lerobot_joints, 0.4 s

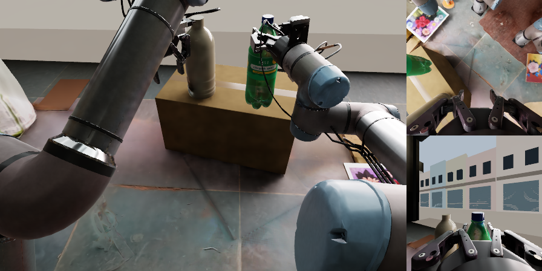R joints 83 -75 96 -201 -66 -179, 742 -137 554, 95 30 0, 30 -95 0, 55. L joints 64 -63 34 -60 -91 297, 625 130 487, -1 -1 -100, -61 79 0, 70. Camera -8 -3 866, 72 6 -69, 3 -100 -5
{"right_j1.pos": 83.0, "right_j2.pos": -75.2, "right_j3.pos": 95.5, "right_j4.pos": -201.1, "right_j5.pos": -65.7, "right_j6.pos": -178.8, "right_grip.pos": 63, "left_j1.pos": 63.8, "left_j2.pos": -63.4, "left_j3.pos": 33.9, "left_j4.pos": -60.2, "left_j5.pos": -90.9, "left_j6.pos": 297.1, "left_grip.pos": 80}

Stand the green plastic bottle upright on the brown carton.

{"right_j1.pos": 78.4, "right_j2.pos": -66.2, "right_j3.pos": 85.5, "right_j4.pos": -199.8, "right_j5.pos": -61.2, "right_j6.pos": -178.7, "right_grip.pos": 18, "left_j1.pos": 63.8, "left_j2.pos": -63.4, "left_j3.pos": 33.9, "left_j4.pos": -60.2, "left_j5.pos": -90.9, "left_j6.pos": 297.1, "left_grip.pos": 80}
